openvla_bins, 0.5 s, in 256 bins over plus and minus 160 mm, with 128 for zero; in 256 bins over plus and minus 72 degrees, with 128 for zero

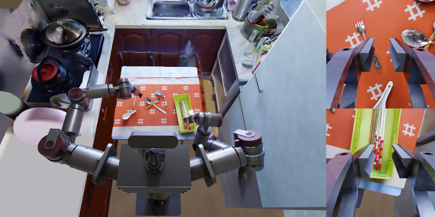R 184 67 1213, 1 5 100, 96 -29 0, 27. L -191 -101 1355, 10 14 98, 90 40 -15, 24. Camera 1222, 1 -49 -87

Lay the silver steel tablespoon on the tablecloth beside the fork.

128 128 128 128 128 128 86 163 136 121 133 151 183 76
